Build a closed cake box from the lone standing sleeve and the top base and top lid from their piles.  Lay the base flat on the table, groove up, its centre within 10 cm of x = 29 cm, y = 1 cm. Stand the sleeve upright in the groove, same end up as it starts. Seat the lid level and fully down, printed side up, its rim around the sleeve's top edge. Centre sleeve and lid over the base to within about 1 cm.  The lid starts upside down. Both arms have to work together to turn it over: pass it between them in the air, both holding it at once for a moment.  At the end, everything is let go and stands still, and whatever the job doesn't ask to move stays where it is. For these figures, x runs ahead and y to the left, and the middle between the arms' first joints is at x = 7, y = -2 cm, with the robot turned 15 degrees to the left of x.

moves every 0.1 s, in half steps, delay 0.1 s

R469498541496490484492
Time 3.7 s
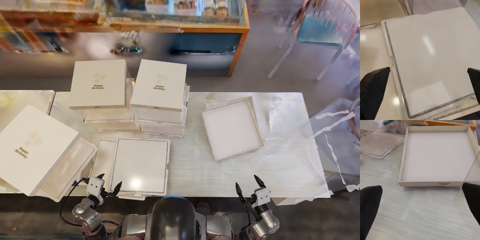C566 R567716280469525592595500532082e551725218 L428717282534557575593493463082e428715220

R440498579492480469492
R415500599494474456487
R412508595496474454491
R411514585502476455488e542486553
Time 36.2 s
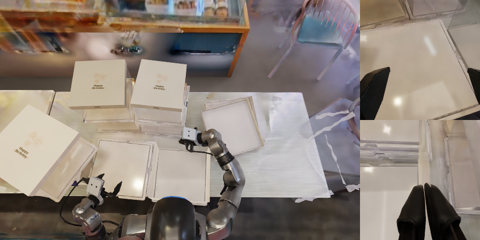C566 R497722321420560505505498600003e552700278 L428717282534557575593493463082e428715220

R496498503505504507498
R497498505501504506498
R497498505499504506498
R497500505499504506498
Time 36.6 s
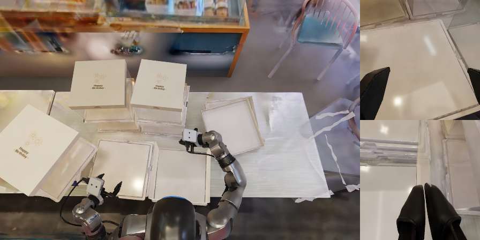C566 R497722321420559507505495600003e553700277 L428717282534557575593493463082e428715220

R495498505499504506498
R495498507499504504498
R495498507499504504498
R495498505499504504498
R495498505499504506498
R495498505499504506498
R495498505499504504498
R495498507499504504498
R495498505499504504498
R495498505499504506498
R495498505499504506526
R495498505497504506526
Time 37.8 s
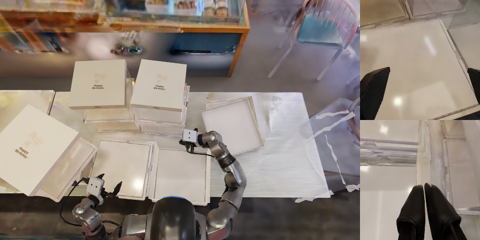C566 R497722322419559508505493600010e554701277 L428717282534557575593493463082e428715220

R496498503495504505518
R496500503495504505500
R496500503495504505500
R496500503495504505500
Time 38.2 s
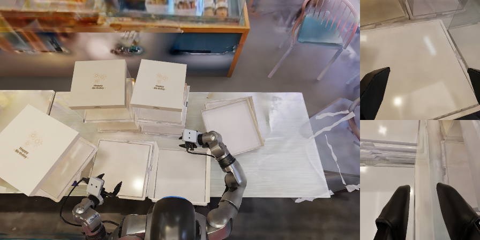C566 R497722322419559508505493600029e554700277 L428717282534557575593493463082e428715220

R496500503495504505500
R496476503495504505507
R496452503495504505507
R505434505498504502506
R510420511506500501500
R537426519513502494500
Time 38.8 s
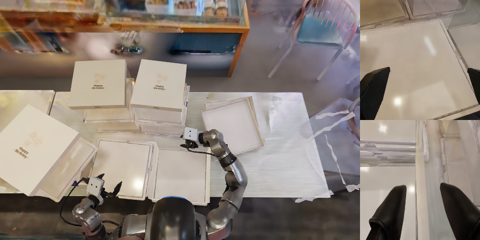C566 R500716322422562509507495600036e555696278 L428717282534557575593493463082e428715220

R560438526516502488500
R592458534523504477500
R608470535526502470500
R617488530527502464500
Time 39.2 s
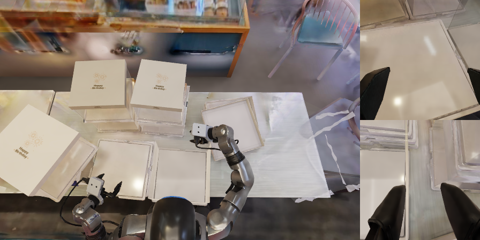C566 R515711326432572516507484599036e559690276 L428717282534557575593493463082e428715220

R621496526527502462500
R617512512522500458500
R615526500518498455500
R607540485511494452500
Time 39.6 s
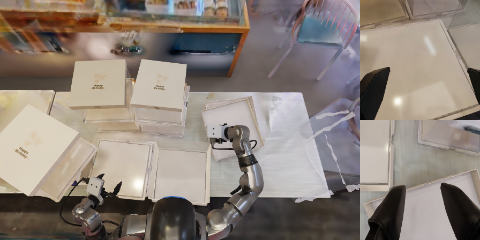C566 R538715327455586524501473596036e565686270 L428717282534557575593493463082e428715220

R597546474509490450500e532486457
R590552467507488451500e530486455
R584560462505486451500
R574562465506486455500
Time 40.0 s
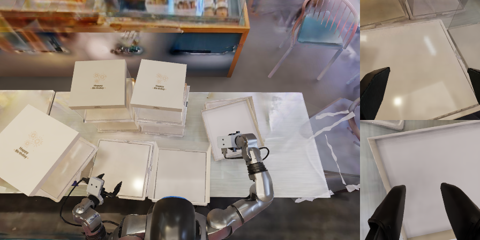C566 R558728319484596522487476596036e571685262 L428717282534557575593493463082e428715220

R571554472508488456500
R566550479511488460500
R566546483513490464500
R540520498511494478500
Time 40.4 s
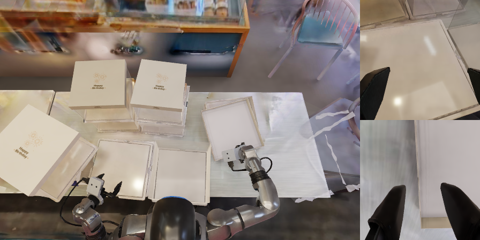C566 R571740310507597522473481594036e574685256 L428717282534557575593493463082e428715220

R516498512511498490500
R499486522510500499500
R497486521510500501500
R499484520510502503500
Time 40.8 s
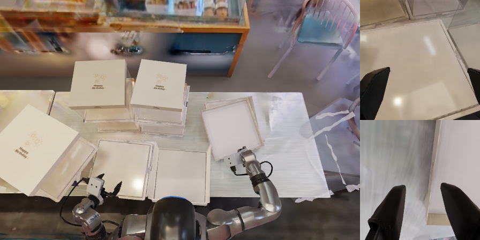C566 R573742309512597522470482594036e574684254 L428717282534557575593493463082e428715220

R497484521508502503500
R499484518508502503500
R499484518508502501500
R497486519508502503500
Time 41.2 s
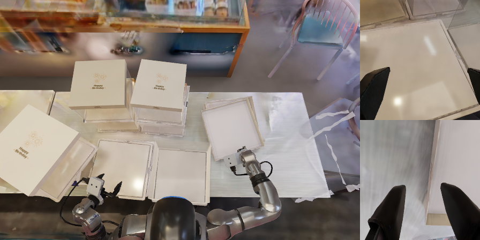C566 R573742309511597523470482593036e574685254 L428717282534557575593493463082e428715220

R501484518508504503500
R499484518508504503500
R499486518508502503500
R501484520508502501500
R501502534512506502500
R502518546514508502500
R505530550516508502492
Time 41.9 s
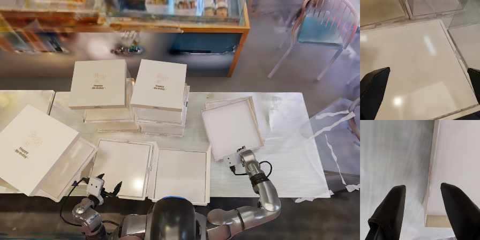C566 R572744312510596524470480593036e574686256 L428717282534557575593493463082e428715220

R512528545514508500492
R507528537512506500489
R502528532508506501493
R506512525508506501500
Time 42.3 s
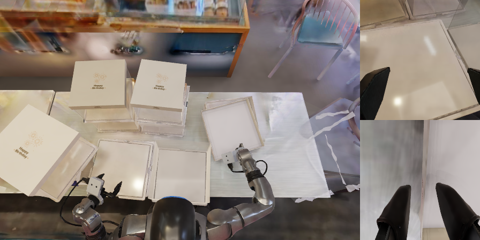C566 R572752315511596527472477593023e572691259 L428717282534557575593493463082e428715220

R507498521508504501500
R504490518508504501477
R501488518508502501477
R501488518508504501490
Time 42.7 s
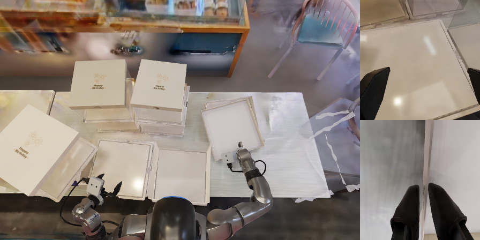C566 R573753316511596527472477593002e572693260 L428717282534557575593493463082e428715220

R500488516506504501500
R500488516506504501500
R502488516506504501500
R508462513506504501498
R514434510506504501498
R514412510508504503498
